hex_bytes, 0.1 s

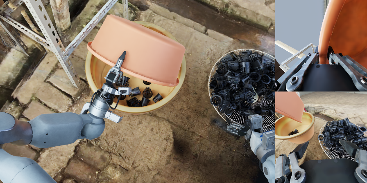R 408 1063 279, -17 59 79, 98 -1 22, 101. L -46 863 445, 42 -42 80, 20 91 37, 16. Camera 1452, 0 94 33, 100 0 0

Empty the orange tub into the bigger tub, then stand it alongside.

800800800800800800000800800800800800800FFF
